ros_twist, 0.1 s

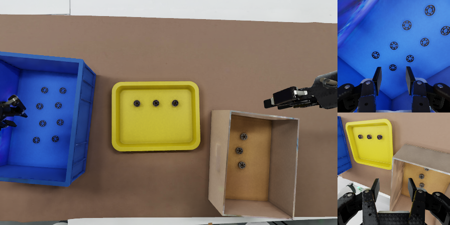R 522 -300 304, -13 47 -87, -3 -88 -47, 55. L 492 452 157, -12 -3 -99, 68 -73 -6, 40. Camera 457 2 862, 8 -4 -100, 0 -100 4

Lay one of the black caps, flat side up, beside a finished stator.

right_twist: {linear: {x: -0.010, y: 0.144, z: -0.005}, angular: {x: 0.53, y: -0.01, z: 0.00}}
right_gripper: {position: 0.054}
left_twist: {linear: {x: -0.002, y: 0.009, z: -0.144}, angular: {x: 0.07, y: -0.05, z: 0.66}}
left_gripper: {position: 0.040}
